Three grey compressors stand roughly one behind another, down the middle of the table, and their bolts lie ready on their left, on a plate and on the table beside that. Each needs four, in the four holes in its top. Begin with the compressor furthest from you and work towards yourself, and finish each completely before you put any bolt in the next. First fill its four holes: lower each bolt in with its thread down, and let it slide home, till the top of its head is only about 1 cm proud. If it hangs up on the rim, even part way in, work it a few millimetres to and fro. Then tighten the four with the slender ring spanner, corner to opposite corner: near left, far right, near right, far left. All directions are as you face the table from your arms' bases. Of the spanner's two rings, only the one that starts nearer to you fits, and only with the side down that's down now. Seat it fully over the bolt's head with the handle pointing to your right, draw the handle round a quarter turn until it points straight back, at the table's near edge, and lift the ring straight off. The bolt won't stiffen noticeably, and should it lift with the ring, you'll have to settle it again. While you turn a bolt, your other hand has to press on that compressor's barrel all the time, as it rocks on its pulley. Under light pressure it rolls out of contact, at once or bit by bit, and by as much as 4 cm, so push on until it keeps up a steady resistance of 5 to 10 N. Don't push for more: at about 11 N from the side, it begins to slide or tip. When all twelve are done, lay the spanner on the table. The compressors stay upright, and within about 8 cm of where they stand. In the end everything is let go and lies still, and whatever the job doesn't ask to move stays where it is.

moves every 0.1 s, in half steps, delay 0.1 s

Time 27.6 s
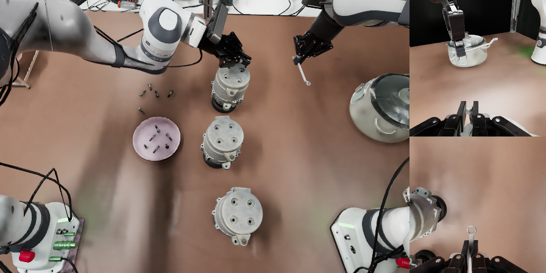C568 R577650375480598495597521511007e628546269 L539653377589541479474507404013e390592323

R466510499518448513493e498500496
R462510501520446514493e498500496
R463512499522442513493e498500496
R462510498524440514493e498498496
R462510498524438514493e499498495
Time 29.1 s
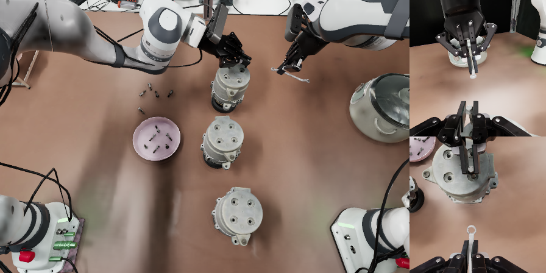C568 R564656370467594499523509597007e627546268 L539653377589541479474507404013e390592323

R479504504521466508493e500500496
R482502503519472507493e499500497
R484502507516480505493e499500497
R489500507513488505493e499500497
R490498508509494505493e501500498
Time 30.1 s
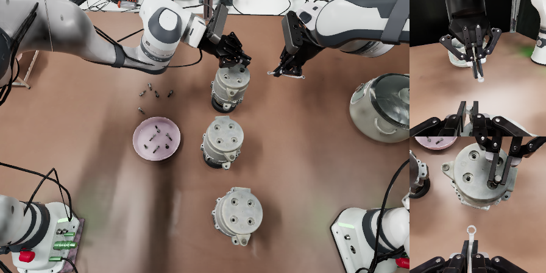C568 R561657368464593500498499600007e627546268 L539653377589541479474507404013e390592323

R496496511504504505493
R495496513504504505493
R495496513504504505493
R496498511505502503493
R494498510505502503493
R494498510505502503493
R494498510505502503493
R496498511505504503493
R496498511505504503493
R497498510
R495498509
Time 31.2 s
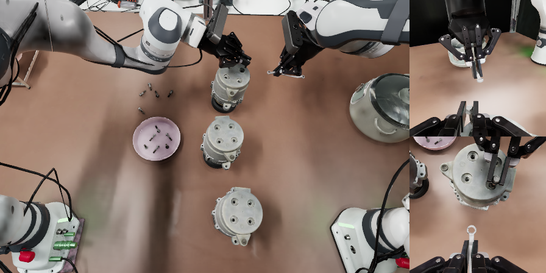C568 R561657369464593501498498600007e627546267 L539653377589541479474507404013e390592323

R495498509
R495498504
R495498504
R496500502
R496500502
R496500502
R495500504
R497498505
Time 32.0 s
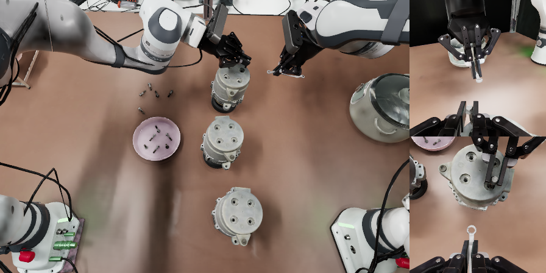C568 R561657369464593502499498600007e627546267 L539653377589541479474507404013e390592323

R498498503
hold
L493500500
L484500500
L484502500
L487506499
L492508498
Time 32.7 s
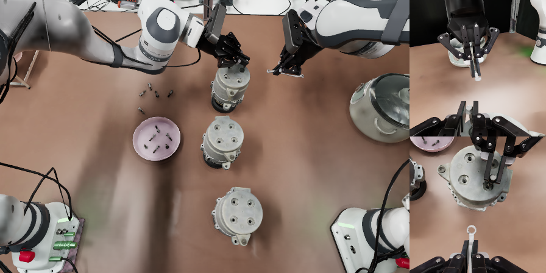C568 R561657370463593503500497600007e627546267 L537653377589540479474507404013e388592323

L497510498
L501510498
L500510500
L502510501
L501512503
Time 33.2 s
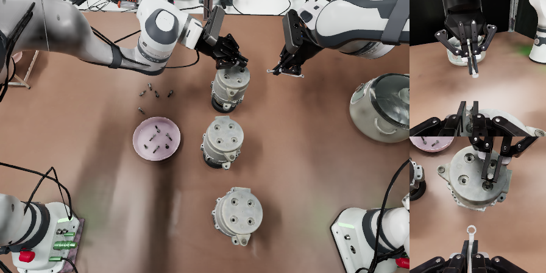C568 R561657370463593503500497600007e627546267 L536654376589541478473507404013e388592323

L500514504
L501516505
L501518505
L501518505
L501520505
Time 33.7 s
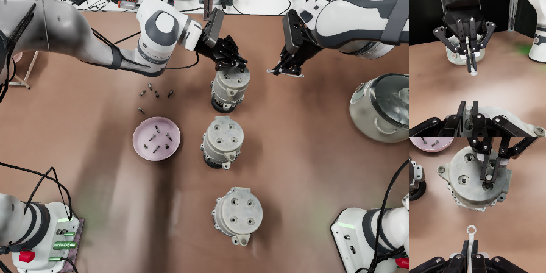C568 R561657370463593503500497600007e627546267 L536656376589541478473507404013e387593324

L499522506
L499522506
L499526506
L499526506
L499526506
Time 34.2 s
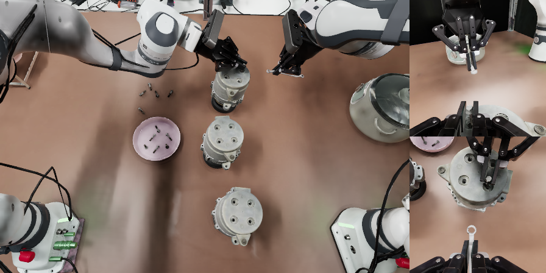C568 R561657370463593503500497600007e627546267 L536656376589540478473507404013e387593324

L499526506
L499526506
L499526506
L500526504
L500526504
L498526503
L498526503
L498526503
L498518503
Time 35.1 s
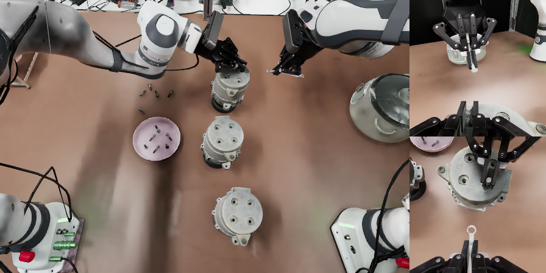C568 R561657370463593503500497600007e627546267 L536658376589540479474507404013e387594324

L500510504
L501504503
hold
hold
hold
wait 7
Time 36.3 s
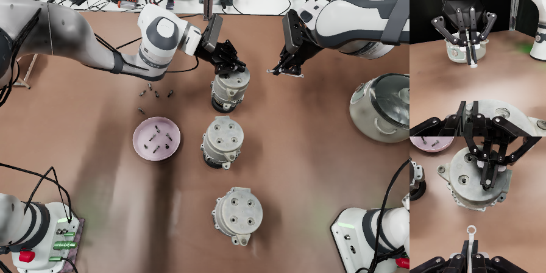C568 R561657370463593503500497600007e627546267 L536660376589540479474507404013e387595325

L501498503
L501496503
L501496503
L501496503
L499496502
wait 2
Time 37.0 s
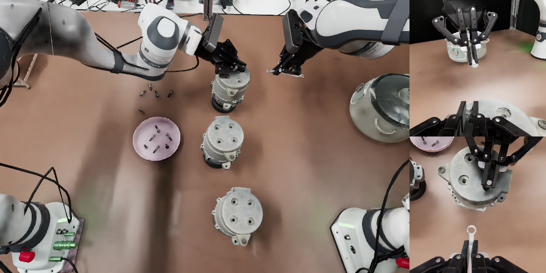C568 R561657370463593503500497600007e627546267 L536660376589541479474507404013e388595325

hold
hold
L498500499499500502528
L498500499499500502528
L498500499499500502527
L499500497497500501519
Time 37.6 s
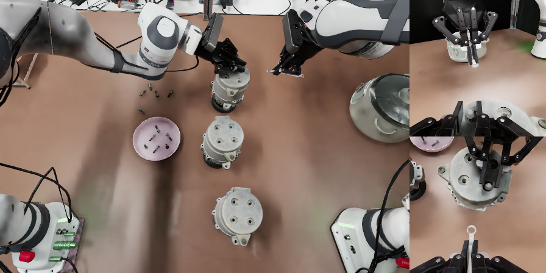C568 R561657370463593503500497600007e627546267 L536660377589541480474508404027e388595324

L500500496497500501510
L500500496
L500500496
L500500496
L500500496
L500500496
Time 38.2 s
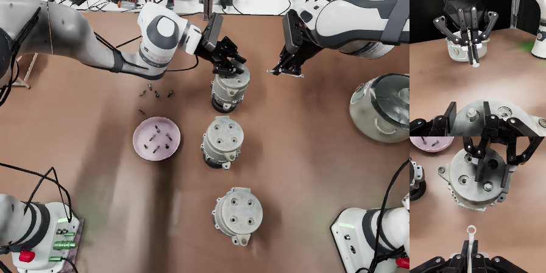C568 R561657370463593503500497600007e627546267 L536660377589541480475508404041e388594324

L500500496
L500500496
L500500496
L495494497
L489486498
L467468504494498506500
